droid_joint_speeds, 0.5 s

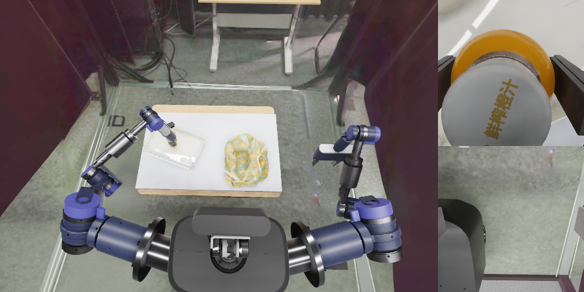R joints 117 -69 -67 -106 14 138 -5, 411 -475 185, 2 1 -100, 1 -100 -1, 90. L joints 46 64 -51 -82 -46 89 -1, 591 307 120, 17 -18 -97, -73 -68 -1, 60. Camera -122 16 1380, 46 2 -89, 2 -100 -1

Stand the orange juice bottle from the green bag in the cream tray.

[0.00, 0.00, 0.00, 0.00, 0.00, 0.00, 0.00, 0.00, 0.00, 0.01, 0.01, 0.01, 0.01, -0.02, 0.01, 0.78]
